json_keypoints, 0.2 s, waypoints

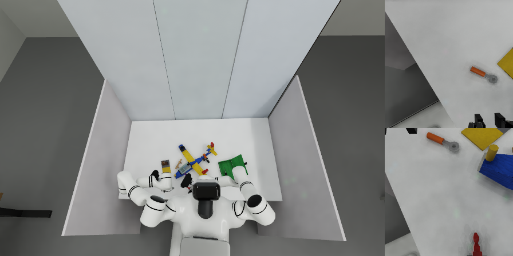R 184 81 32, 9 25 -96, 86 -50 -5, 11. L 181 242 124, 7 11 -99, 86 -51 0, 24. Camera -90 41 1522, 46 2 -89, 0 -100 -2
{"right": {"points": [173.1, 50.7, 147.9, 170.5, 88.6, 33.0, 197.4, 72.8, 31.4]}, "left": {"points": [172.8, 228.8, 243.4, 199.6, 230.7, 124.4, 162.1, 253.0, 124.4]}}

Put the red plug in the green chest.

{"right": {"points": [178.7, 48.2, 155.5, 181.7, 82.2, 40.1, 198.7, 71.8, 39.2]}, "left": {"points": [172.7, 228.9, 243.3, 199.7, 230.6, 124.3, 161.6, 253.3, 124.2]}}
